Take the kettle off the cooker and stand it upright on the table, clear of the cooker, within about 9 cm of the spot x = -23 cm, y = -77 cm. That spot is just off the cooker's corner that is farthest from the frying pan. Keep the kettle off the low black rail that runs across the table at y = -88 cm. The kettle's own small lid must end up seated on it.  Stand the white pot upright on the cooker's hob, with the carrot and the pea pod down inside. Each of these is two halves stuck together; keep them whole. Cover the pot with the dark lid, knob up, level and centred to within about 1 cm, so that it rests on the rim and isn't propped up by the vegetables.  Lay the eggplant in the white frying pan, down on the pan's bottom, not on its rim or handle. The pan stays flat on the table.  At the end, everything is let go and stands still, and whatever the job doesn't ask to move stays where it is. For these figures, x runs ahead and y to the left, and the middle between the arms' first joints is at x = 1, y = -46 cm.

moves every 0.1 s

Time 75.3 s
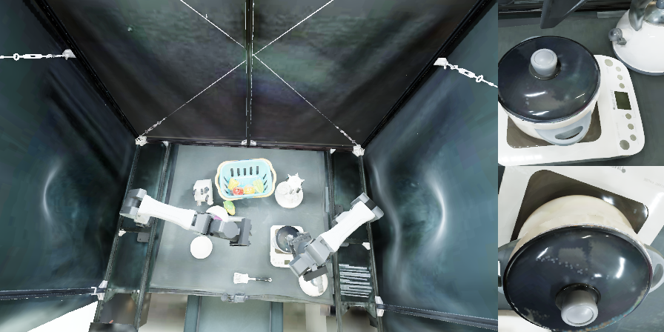C567 R542789295485595527407495464043 L500792290582557490488501401032

done
